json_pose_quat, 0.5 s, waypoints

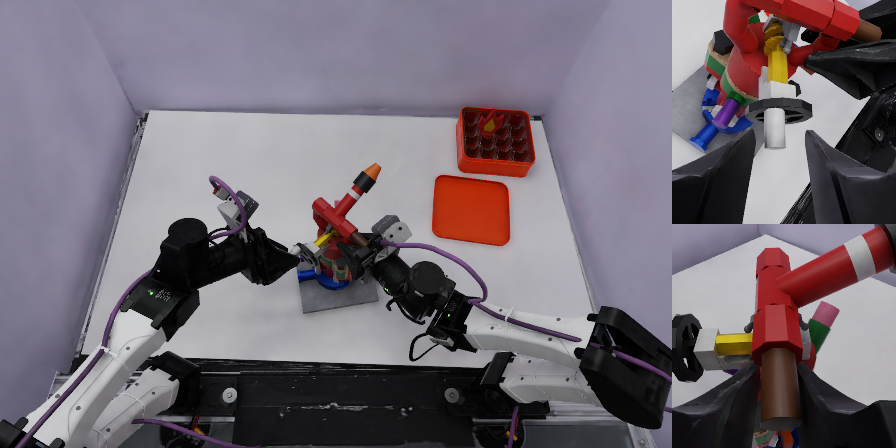R 242 -13 217, 75 66 1, 66 -75 -1, 23. L 208 99 228, 52 -81 -27, -65 -58 48, 36. Camera -166 15 965, 51 0 -86, 0 -100 0
{"right": {"position": [0.242, -0.013, 0.217], "rotation": [0.253, -0.660, -0.244, -0.664], "gripper": 0.023}, "left": {"position": [0.208, 0.099, 0.228], "rotation": [0.417, 0.774, -0.186, 0.439], "gripper": 0.036}}

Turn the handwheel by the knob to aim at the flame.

{"right": {"position": [0.244, -0.014, 0.217], "rotation": [0.249, -0.662, -0.244, -0.664], "gripper": 0.000}, "left": {"position": [0.216, 0.096, 0.224], "rotation": [0.413, 0.779, -0.174, 0.439], "gripper": 0.029}}
